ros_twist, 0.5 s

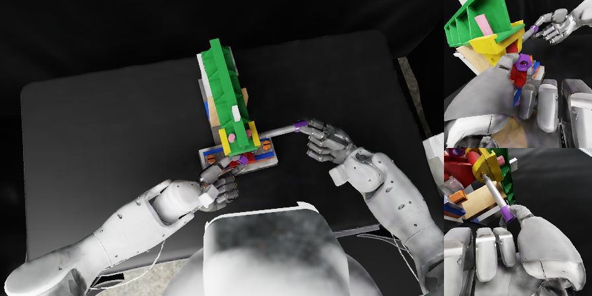R 438 -192 164, 31 90 29, -56 -8 82, 21, tips -42 -81 195, -40 -112 195, -23 -78 94, -2 -80 88, 17 -86 79. L 372 -23 144, 48 -86 16, -36 -36 -86, 30, tips -52 77 190, -52 119 192, -27 82 91, -7 83 86, 12 89 76. Camera 188 52 1101, 23 -3 -97, -13 -99 0

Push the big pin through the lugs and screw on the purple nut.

right_twist: {linear: {x: -0.003, y: 0.019, z: 0.000}, angular: {x: 0.00, y: 0.00, z: 0.00}}
right_gripper: {position: 0.013}
right_thumb: {thumb_x: 0.000, thumb_y: 0.000, thumb_z: 0.000}
right_index: {index_x: 0.000, index_y: 0.000, index_z: 0.000}
right_middle: {middle_x: 0.000, middle_y: 0.000, middle_z: 0.000}
right_ring: {ring_x: 0.000, ring_y: 0.000, ring_z: 0.000}
right_little: {little_x: 0.000, little_y: 0.000, little_z: 0.000}
left_twist: {linear: {x: 0.000, y: 0.000, z: 0.000}, angular: {x: 0.00, y: 0.00, z: 0.00}}
left_gripper: {position: 0.022}
left_thumb: {thumb_x: 0.000, thumb_y: 0.000, thumb_z: 0.000}
left_index: {index_x: 0.000, index_y: 0.000, index_z: 0.000}
left_middle: {middle_x: 0.000, middle_y: 0.000, middle_z: 0.000}
left_ring: {ring_x: 0.000, ring_y: 0.000, ring_z: 0.000}
left_little: {little_x: 0.000, little_y: 0.000, little_z: 0.000}
